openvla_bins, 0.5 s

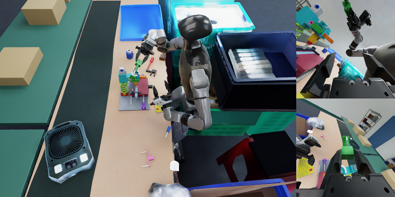R -41 -187 987, -37 85 -37, -85 -47 -23, 28. L 63 -74 1064, -31 -94 14, 76 -34 -55, 69. Camera 948, 0 -61 -79

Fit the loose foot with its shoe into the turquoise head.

135 142 139 195 152 116 1 128 128 128 128 128 128 217
